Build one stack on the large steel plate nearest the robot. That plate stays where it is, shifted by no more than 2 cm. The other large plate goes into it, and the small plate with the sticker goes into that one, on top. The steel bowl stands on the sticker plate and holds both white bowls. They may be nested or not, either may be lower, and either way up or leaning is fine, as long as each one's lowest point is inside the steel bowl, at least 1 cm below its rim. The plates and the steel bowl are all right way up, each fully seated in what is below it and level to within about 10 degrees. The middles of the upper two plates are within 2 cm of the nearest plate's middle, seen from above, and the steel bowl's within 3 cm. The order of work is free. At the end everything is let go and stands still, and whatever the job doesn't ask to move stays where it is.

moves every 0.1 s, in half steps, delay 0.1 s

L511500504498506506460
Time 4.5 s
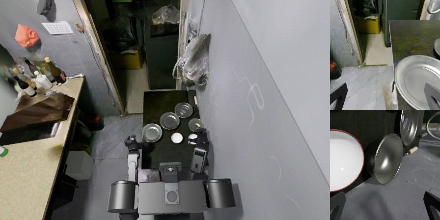C556 R561792393498560580497420559099e550792290 L446789388497532595600500503099e438791267

L519504505497514514460
L532502512496522522460
L536498518496524528460
L539496521496526528476
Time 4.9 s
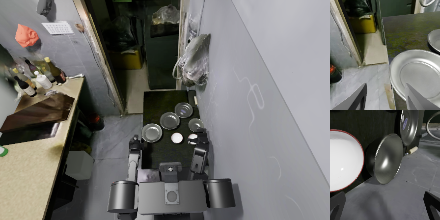C556 R561792393498560580497420559099e550792290 L451790388502535594599510494040e435790269

L542502518495528526493
L537506516494526528500
L536506518494526528500
L540502519496526528500
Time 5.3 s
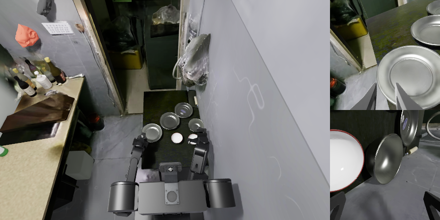C556 R561792393498560580497420559099e550792290 L460790391513540591593527475023e429789276

L537502520495526530500
L538504519494526528500
L533504519494526528500
L534506517494526528500
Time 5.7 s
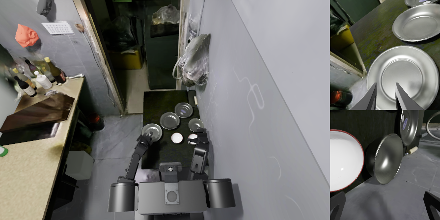C556 R561792393498560580497420559099e550792290 L469791393522547586580542457023e424786285

L533504519495526530500
L536506518495526530500
L535504520496524528500
L533506519494524528500
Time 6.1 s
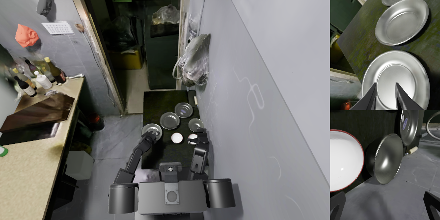C556 R561792393498560580497420559099e550792290 L478792396528555579561553441023e421783296

L533506519494524528500
L531504520496524528500
L531506520495526530500
L533508521493526529500
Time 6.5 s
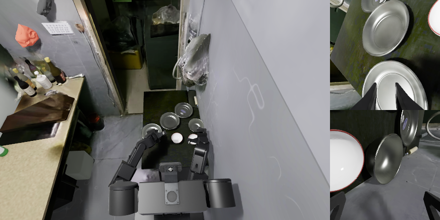C556 R561792393498560580497420559099e550792290 L487792398530564571538560430023e421779308

L537506522494524528500
L539510521495524526500
L550512521495526526500
L545520523495522524500
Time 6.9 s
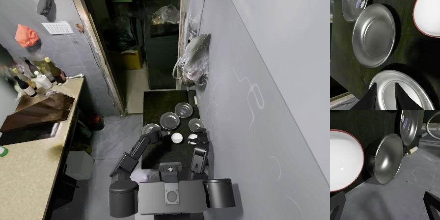C556 R561792393498560580497420559099e550792290 L494795400529572563512562423023e423773321

L536520524495518519500
L527524519494514517500
L515516516498508512500
L512514513498504506500
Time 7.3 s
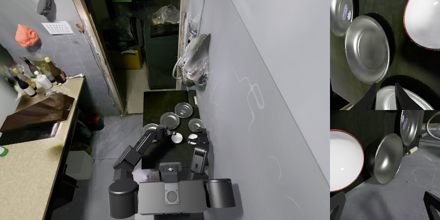C556 R561792393498560580497420559099e550792290 L500798404527577558495561421023e428768330

L507518511498504506500
L507516511
L508510512
L508510512
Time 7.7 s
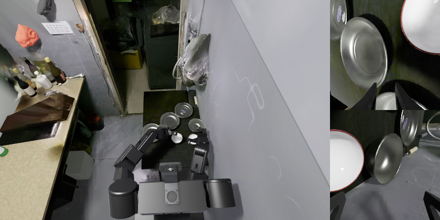C556 R561792393498560580497420559099e550792290 L501801405526579556492560420023e429767332

L508512512499502504500
L507510511
L505504510
L504500506
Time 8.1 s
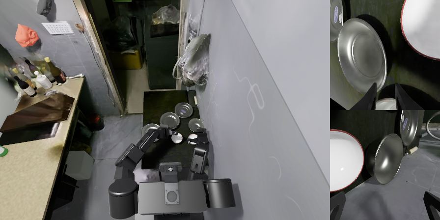C556 R561792393498560580497420559099e550792290 L502804406526579555491559420023e430766333

L502498505
L502496505
L502496505
L502496505
L503498503
hold
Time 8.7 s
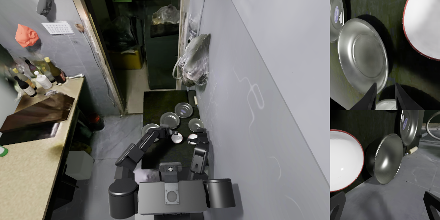C556 R561792393498560580497420559099e550792290 L503803407525579556491559420023e431766334

hold
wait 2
L507510511502502501508
L514520520502502501508
L515532523497500501505
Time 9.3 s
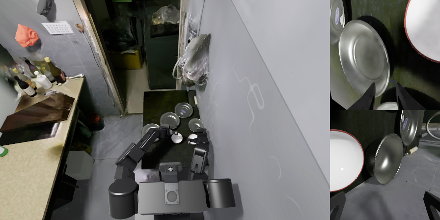C556 R561792393498560580497420559099e550792290 L504805409526579556490560421028e432766335

L512536524
L504538523
L501536520
L499528515
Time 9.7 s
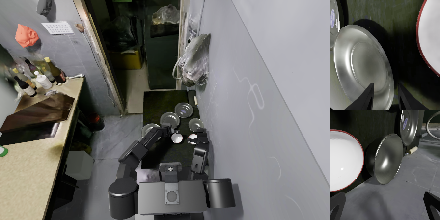C556 R561792393498560580497420559099e550792290 L507810413526579556489560421030e436764338

L499520508
L498510506
L499504502
L501500503502500501470
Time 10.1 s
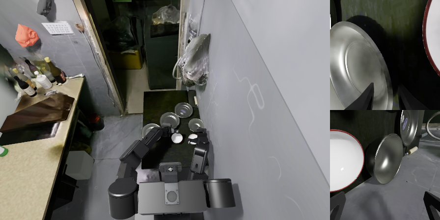C556 R561792393498560580497420559099e550792290 L506814415525579555489559420030e438763339

L502500501502500501470
L503500499500500500484
hold
hold
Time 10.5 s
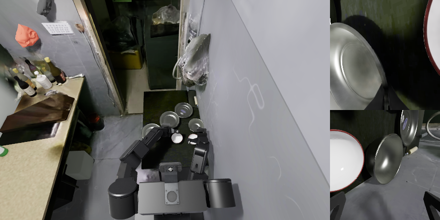C556 R561792393498560580497420559099e550792290 L506814415525579556489559420003e438763339

hold
L501492498
L501484498
L501466496
L503446497
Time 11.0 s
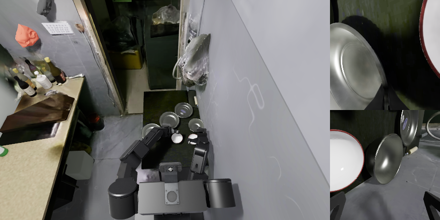C556 R561792393498560580497420559099e550792290 L506814414523581555488558419003e438763339

L501440503504502495497
L498446506504500495497
L491466507
L489482507
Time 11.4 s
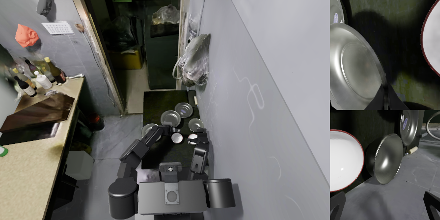C556 R561792393498560580497420559099e550792290 L508806413525580555488558420003e438763340

L488492504
L488492504
L488492504
L488492504
L490496505
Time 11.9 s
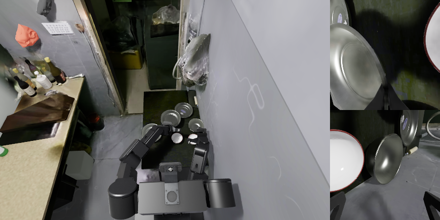C556 R561792393498560580497420559099e550792290 L508805413525579555489559420003e437763340

L495498502
hold
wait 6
R498500499 L483498487
R496498500 L467496473497500501497
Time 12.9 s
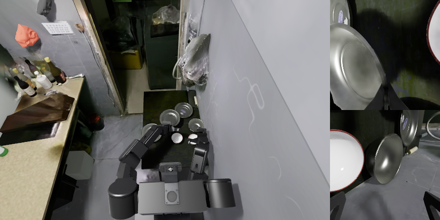C556 R561792393498560580497420559099e550792290 L507804414525579555489559420003e435763339

R496498500 L449500459496500500497
R496498500e532502499 L446512445492500499497
R494498500e539502498 L453516444491502501497
R501492498502496494500 L453510448494502500497
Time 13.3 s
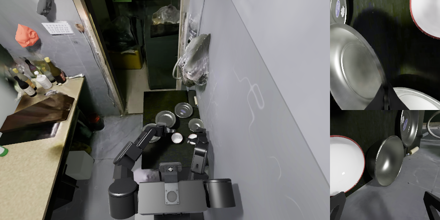C556 R560792393498560580499420560099e552792291 L497801408525581553489557419003e427764334

R500498494 L451504448494500498497
R493502495 L446508445494500500497
R491500496e527500497 L445512443491500501497
R491498496e529500496 L446508444491500501497
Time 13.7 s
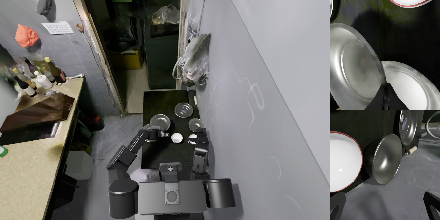C556 R560791393498559580499420559099e555792291 L486800399525583550488554417003e417765327

R502498494 L449506447494500500497
R502498494 L448520446494500500497
R496500494 L446532444493500502497
R496500494 L457534450491500501497
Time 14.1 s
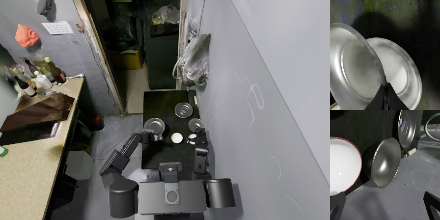C556 R559791393498559581498419559099e558792291 L475800391525584548489552415003e408765319

R495500496 L478540466494500500497
R495500496e511500498 L494546481
R493498495499500497460e513500499 L498540482496500500514
R489496496500498500460 L495532479492500504509
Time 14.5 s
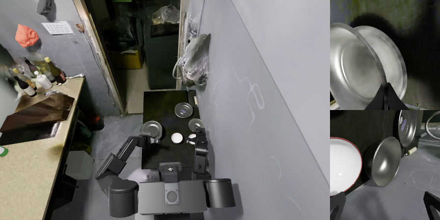C556 R558791393499560580498420560092e558792291 L471804388526584547489551415004e404765314

R495496496501500498460 L487504472495500502506
R493498497500498500462 L482482461
R491498496500498500477 L463476452497500503518
R493496497500500500493 L450480451497500501518
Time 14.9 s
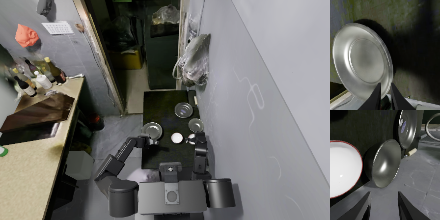C556 R558791393499560580498420560029e559792291 L468801384525585546489550414016e401764312

R493496497 L442486448497500501511
R492494499e513500499 L463500463
R492494499e513500499 L465500461
R494494500 L457498454
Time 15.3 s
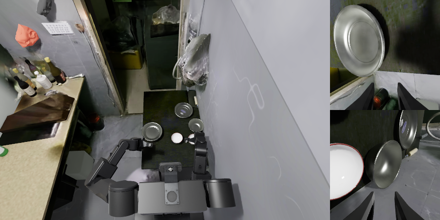C556 R556791393498560580499420560025e559792291 L459795378525585547489550414029e392760304

R503496499 L438496444
R501496498 L453502461
R499496497 L465500463
R498494499 L466498459
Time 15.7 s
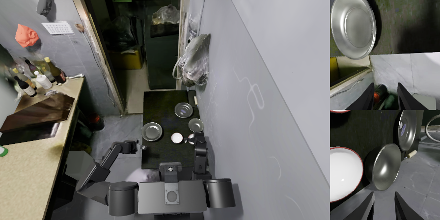C556 R556790393498560580499420560025e560792291 L449792372524585547489550414029e385754297

R496496499 L452500456
R498494499 L458502463
R498494499e513500499 L477504470
R498494499e513500499 L483508472
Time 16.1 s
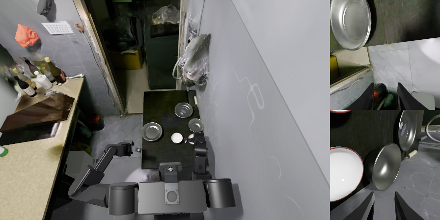C556 R556790393499560580499420560025e560792291 L442789367525585546488550414029e379749291

R496494500 L484508475
L485510477
L487512478
R496498499 L486512480
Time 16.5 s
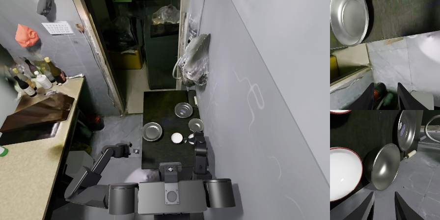C556 R556790393499560580498420560025e561792292 L439788364525585546488550414029e377746288

L484510479
R496500499 L486510480
L490512481
L496516483
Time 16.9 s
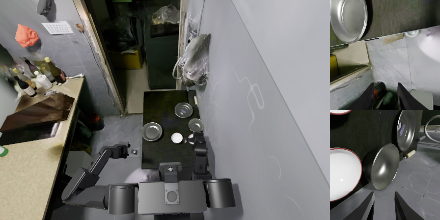C556 R555789393499560580498420560025e561792292 L437787363525585546488550414029e376744286

Re511500498 L499516487
Re511500498 L498516489
R504500500 L498516489
L498516489
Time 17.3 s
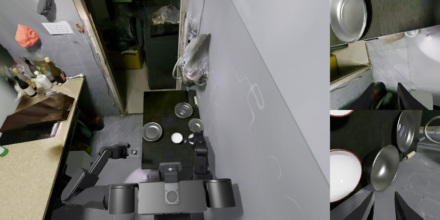C556 R555789393498560580498420560025e562792292 L437787362525585546488550414029e375744285

L499512491
L500506496
L499504497
L499504497
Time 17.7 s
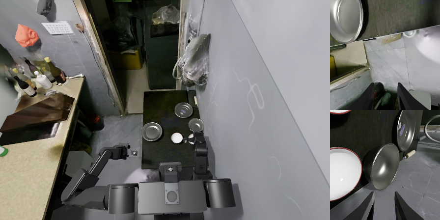C556 R555789393499560580498420560025e562792292 L437788361525586545488549413029e375744285

hold
hold
hold
hold
